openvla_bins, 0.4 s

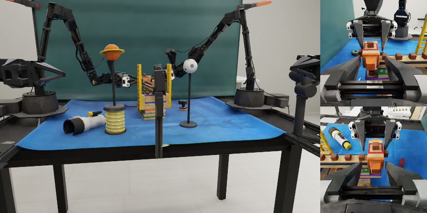R -42 -138 1111, -91 33 -26, -34 -21 92, 42. L -103 -133 1091, 95 -8 29, 30 21 -93, 42. Camera 274, 0 -98 -22

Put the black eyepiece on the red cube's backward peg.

154 121 136 129 125 127 253 105 129 120 126 127 132 193
